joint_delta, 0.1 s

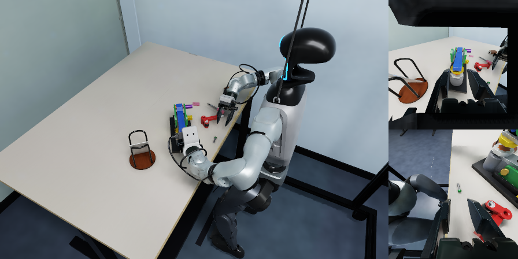R joints -34 -60 43 -17 30 19 53, 206 -28 55, -9 80 -59, 100 10 -2, 32. L joints 5 91 -30 -15 -69 -35 -21, 262 176 144, 72 -67 -17, -68 -73 0, 35. Camera -94 711 843, 35 -59 -73, -86 -52 1

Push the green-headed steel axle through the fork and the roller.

R476540516570477443544499 L500501500500500500500501
